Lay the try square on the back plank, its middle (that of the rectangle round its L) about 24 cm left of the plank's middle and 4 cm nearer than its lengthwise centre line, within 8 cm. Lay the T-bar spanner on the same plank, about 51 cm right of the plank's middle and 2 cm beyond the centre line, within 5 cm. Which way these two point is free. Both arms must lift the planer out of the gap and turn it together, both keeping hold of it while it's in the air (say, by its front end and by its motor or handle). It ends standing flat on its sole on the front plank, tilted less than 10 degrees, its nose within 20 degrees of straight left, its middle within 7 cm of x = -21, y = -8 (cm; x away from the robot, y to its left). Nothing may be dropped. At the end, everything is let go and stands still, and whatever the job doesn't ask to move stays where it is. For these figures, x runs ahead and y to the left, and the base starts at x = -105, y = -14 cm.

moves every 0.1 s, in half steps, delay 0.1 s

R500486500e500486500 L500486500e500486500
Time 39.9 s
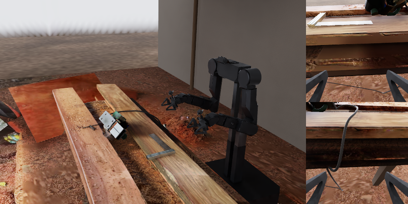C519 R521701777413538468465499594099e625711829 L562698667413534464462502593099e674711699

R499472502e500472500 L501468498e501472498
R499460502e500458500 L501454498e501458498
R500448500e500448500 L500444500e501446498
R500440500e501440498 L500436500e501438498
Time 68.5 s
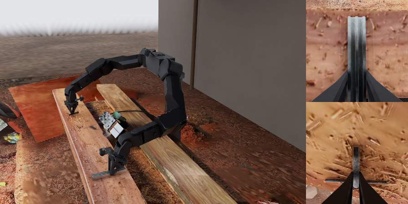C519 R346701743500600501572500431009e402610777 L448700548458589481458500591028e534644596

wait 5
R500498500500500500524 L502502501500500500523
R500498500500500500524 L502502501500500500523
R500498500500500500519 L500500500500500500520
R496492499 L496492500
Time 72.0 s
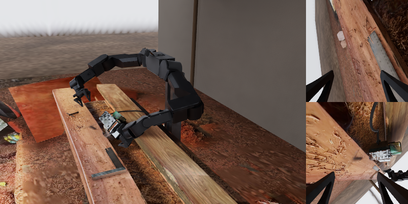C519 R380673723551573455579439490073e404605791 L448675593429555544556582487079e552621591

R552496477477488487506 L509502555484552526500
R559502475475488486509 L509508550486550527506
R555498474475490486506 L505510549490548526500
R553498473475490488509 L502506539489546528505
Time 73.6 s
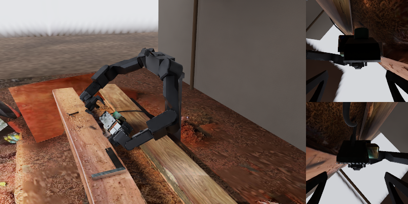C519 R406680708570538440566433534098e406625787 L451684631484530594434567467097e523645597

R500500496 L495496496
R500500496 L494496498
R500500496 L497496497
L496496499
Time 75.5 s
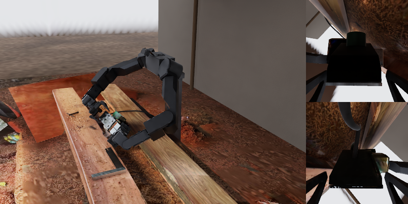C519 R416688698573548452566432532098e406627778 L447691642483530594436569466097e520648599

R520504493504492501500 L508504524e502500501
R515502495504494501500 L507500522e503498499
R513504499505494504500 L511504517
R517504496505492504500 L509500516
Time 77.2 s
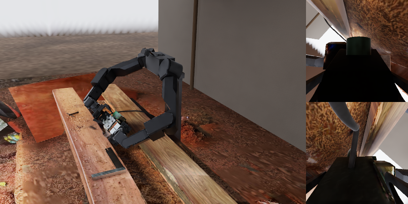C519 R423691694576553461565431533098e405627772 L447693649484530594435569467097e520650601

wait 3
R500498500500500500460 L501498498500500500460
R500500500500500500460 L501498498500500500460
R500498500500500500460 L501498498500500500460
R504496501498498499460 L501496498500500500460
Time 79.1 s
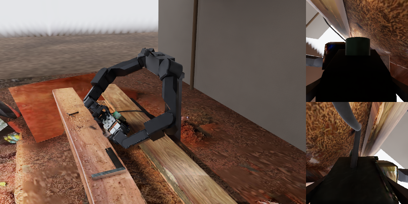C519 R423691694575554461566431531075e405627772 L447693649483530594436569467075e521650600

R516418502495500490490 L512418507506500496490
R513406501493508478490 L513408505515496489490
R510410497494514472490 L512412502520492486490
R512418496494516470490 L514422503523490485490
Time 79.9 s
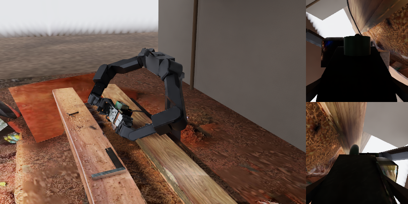C519 R432676697584530454542411518074e404623781 L453677652481515597461589479075e530640594

R504468495500526468490 L519472507521488478490
R504470495501526468490 L515470506521488478490
R503472497503528469490 L519470507519488477490
R503474499504528472490e515512544 L518468509519488477490
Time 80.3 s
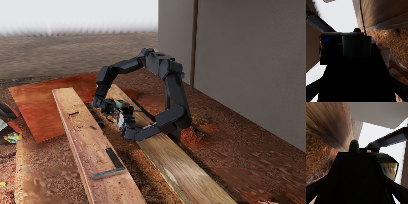C519 R436675697580513442521403508074e406627787 L457676652473506596481597488076e535637593

R506474502507526471490e515512544 L519468512519490477490
R502474501507526471490 L517466511517488477490
R496474499506528474490 L517462511517490479490
R500476500507528475490 L518462509517490479490
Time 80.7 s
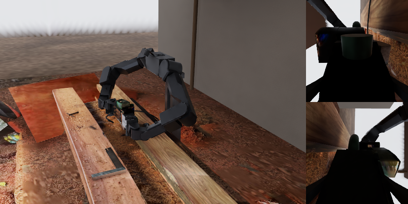C519 R440675698571502430500400497074e409630793 L461676653464503593503600498076e539633592

R509480505510524474490 L517466511517490477490
R512484509513522473490 L517466511516490476490
R514484509514522473490 L514468508513488477490
R516484508514520475490 L514468508513488477490
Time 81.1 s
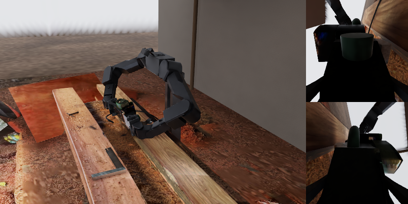C519 R442675698558499419480403487074e411630799 L464676655455503590524597509076e543628591

R520486510514520473490 L514468508513490477490
R522488510516520474490 L517470506511490476490
R525490512516518476490 L515472506511490476490
R527490513516518476490e519504535 L515472506509490476490
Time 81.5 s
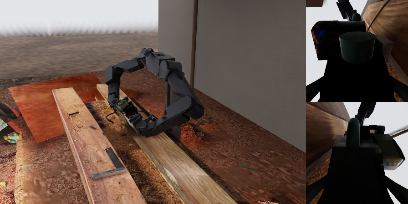C519 R445676699544502410460411478074e413631804 L468677656448507585544588519076e546623590

R529492513518516475490e519504535 L516476504509490476490
R528488511518516475490 L516474504509490476490
R524486509519516477490 L510476502507490477490
R526488510519514477490 L508476501505492476490
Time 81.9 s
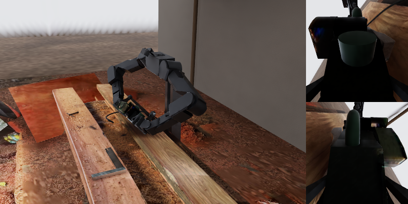C519 R450679701533512406441425470074e416632808 L473679657445516582562574528076e547618589

R532490512519512477490 L511482500506492474490
R536492512520512476490 L513486501504492474490
R537490510522510476490 L511488498504492474490
R537486510521508478490 L510488495504494474490
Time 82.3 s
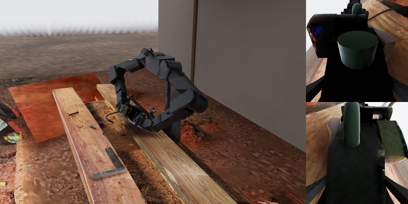C519 R454683703524527407426443464074e417632810 L477681659445526579576556534076e548614588

R539482509516504474490 L511490494506496472490
R540482507513502471490 L509492493506496472490
R540484507511502470490 L509496493508498473490
R541484505508500467490e510510508 L510498491513500473490
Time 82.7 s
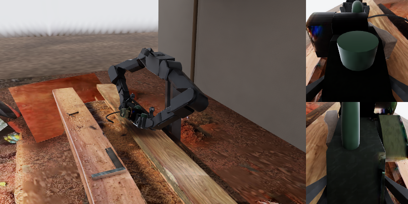C519 R459687706525539411415466461074e417632810 L483684662451534580586533539076e548612588

R540492502507500464490e510514506 L509510488515500472490
R532500500507500466490 L506522490513500471490
R520508497506500472490 L497528490510498478490
R510512495503502482490 L492528486508498486490e499528504
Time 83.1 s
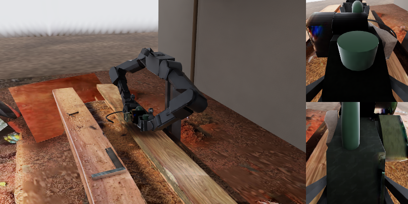C519 R466691709534541416409491459074e418635810 L488687664461535585592507539076e547614588

R510508495502502484490 L493524485505498487490e500522504
R508496495500500489490 L487512482502496494490
R507494494496500494490 L491510486
R504500495 L490510488
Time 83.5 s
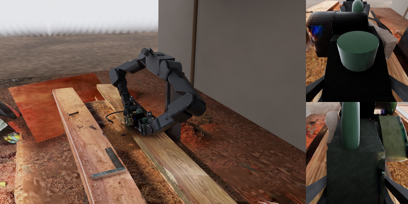C519 R468694709537541417408500460074e418637809 L488692664464534587592499539076e547619589

R504506495 L491514486
R502510494 L492516486
R501514496 L492518488
R503516497 L492516488
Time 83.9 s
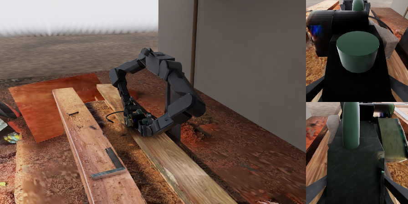C519 R468694708537539416408501460074e419637809 L488694663464535587592499539075e546620589

R501516496 L493512491
R500514496 L495504492
R499512497 L497500492
R499512497 L496498494
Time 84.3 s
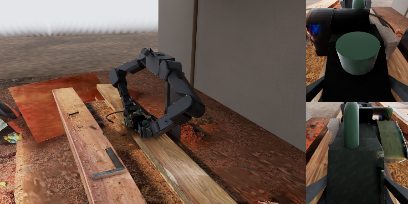C519 R468695708537538415408501461074e419638809 L488696663464535586592499539075e546622590

R499512497 L496498494
R499512497 L494498493
R499512497 L498498495
R498512499 L497498497
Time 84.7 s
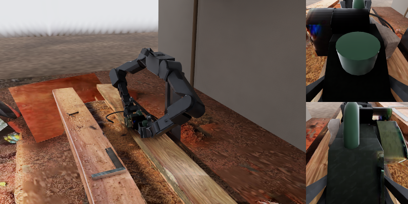C519 R468695708537537415408501461074e419638809 L488696662464535586592499539075e546622590

R498512499 L497498497
R498512499504500501527 L497498497500498500525
R498512499504500501527 L497498497500498500525
R498510499502500501524 L499500497500498500522
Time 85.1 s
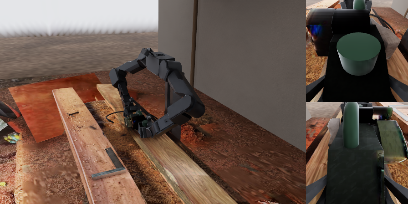C519 R467696708536538415408500461084e419638809 L487696663463534587592499540085e546622590

R502500501500500500506 L501504496498502499505
L501504496
L500502496
L500502496
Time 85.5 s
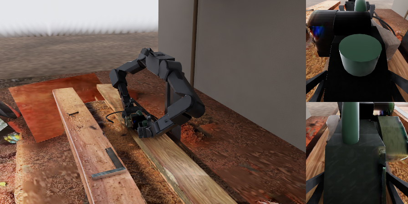C519 R467697708536539415408500461099e419638809 L487696662463533587592498540098e546621589

R489468530 L512472468
R475440559 L525446439
R459420579 L533432414494498500500
R454416577 L532428416
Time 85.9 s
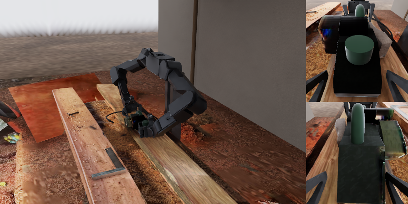C519 R466692715538539416409501459099e420633815 L490690654462533586591498541098e548614589

R479442539 L518452460
R488472508 L503478493
R501488492 L497488514
R501488492 L498490516
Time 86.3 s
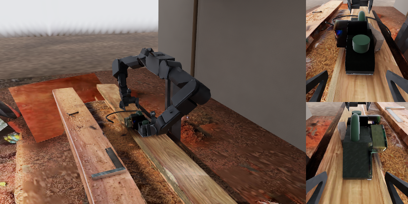C519 R462684724536540416408501461099e423622825 L494684644461536585591499542098e550601588

R500490496 L499490515
R500490496 L499490515
R498492495 L498492512
R498492495 L499496508
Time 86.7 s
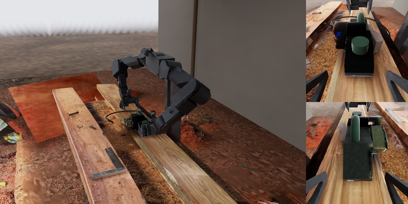C519 R462684724537540416408501460099e423622825 L494683645462535585591499541098e550601588

R497494497 L499498504
R499496497
hold
hold
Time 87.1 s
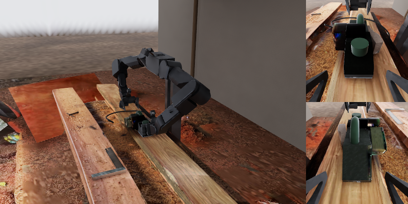C519 R462683723537539416408501460099e423622825 L493683646462535586591499541098e550602588

hold
hold
hold
hold
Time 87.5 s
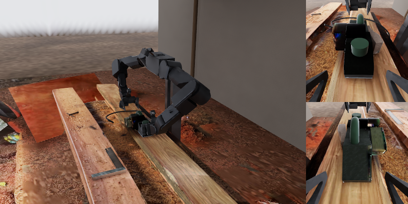C519 R462683723537539416408501460099e423622825 L493683646462535586591499541098e550602588

hold
hold
hold
hold
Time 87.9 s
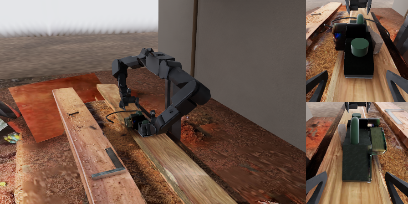C519 R462683723537539416408501460099e423622825 L493683646462535586591499541098e550602588

hold
hold
hold
hold
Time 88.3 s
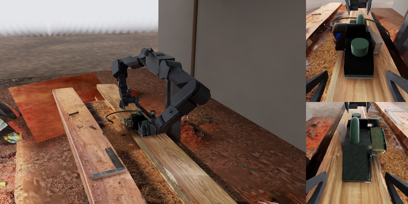C519 R462683723537539416408501460099e423622825 L493683646462535586591499541098e550602588

done
